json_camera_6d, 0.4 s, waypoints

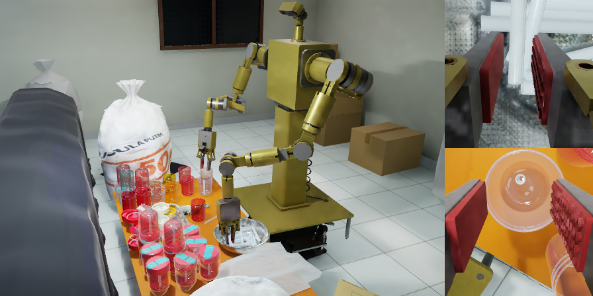R -93 104 2138, -7 98 19, -80 -17 58, 39. L 32 396 1692, 4 92 40, 93 -18 31, 17. Camera 997, 0 -94 -34
{"right": {"position": [-0.093, 0.104, 2.138], "rotation": [-0.600, 0.106, -0.793, -0.796, -0.170, 0.580], "gripper": 0.039}, "left": {"position": [0.032, 0.396, 1.692], "rotation": [-0.358, -0.358, 0.862, 0.933, -0.178, 0.314], "gripper": 0.017}}

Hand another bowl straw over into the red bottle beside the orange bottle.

{"right": {"position": [-0.093, 0.104, 2.138], "rotation": [-0.600, 0.106, -0.793, -0.797, -0.170, 0.580], "gripper": 0.040}, "left": {"position": [0.031, 0.392, 1.691], "rotation": [-0.358, -0.358, 0.862, 0.933, -0.178, 0.314], "gripper": 0.008}}
